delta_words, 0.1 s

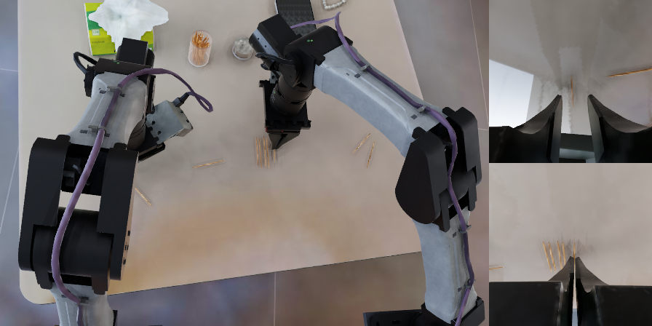R 214 839 371, 0 100 0, 100 0 4, 1. L -81 839 301, 0 100 -4, 53 -3 -85, 28. Camera 859, 17 92 35, 98 -18 0

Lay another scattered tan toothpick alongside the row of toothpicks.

R left 4 up 1 near 4 tipnear 1 ccw 1 close 1 L left 3 down 7 tipaway 1 open 1
